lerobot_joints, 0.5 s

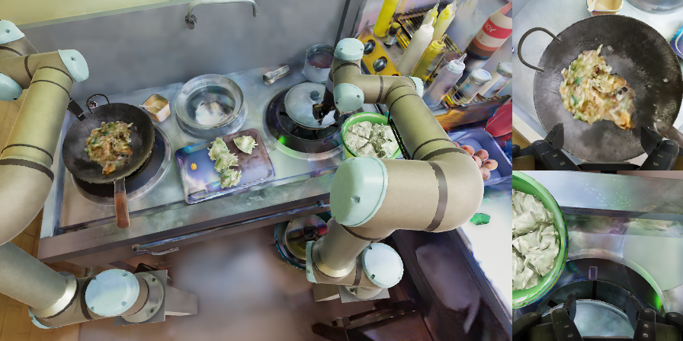R joints 79 -84 105 -111 -91 -21, 526 -335 203, 1 -1 -100, -20 98 -1, 59. L joints 94 -76 82 -96 -90 -135, 577 549 291, 0 -1 -100, -64 -77 0, 87. Camera -105 -26 1051, 47 -3 -88, -9 -100 -2
{"right_j1.pos": 79.3, "right_j2.pos": -84.3, "right_j3.pos": 104.7, "right_j4.pos": -111.4, "right_j5.pos": -90.7, "right_j6.pos": -21.3, "right_grip.pos": 68, "left_j1.pos": 94.4, "left_j2.pos": -76.4, "left_j3.pos": 81.9, "left_j4.pos": -95.9, "left_j5.pos": -90.1, "left_j6.pos": -135.3, "left_grip.pos": 99}

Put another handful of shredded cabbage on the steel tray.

{"right_j1.pos": 61.3, "right_j2.pos": -84.2, "right_j3.pos": 103.5, "right_j4.pos": -110.1, "right_j5.pos": -90.3, "right_j6.pos": -35.7, "right_grip.pos": 68, "left_j1.pos": 94.4, "left_j2.pos": -76.4, "left_j3.pos": 81.9, "left_j4.pos": -95.9, "left_j5.pos": -90.1, "left_j6.pos": -135.3, "left_grip.pos": 100}
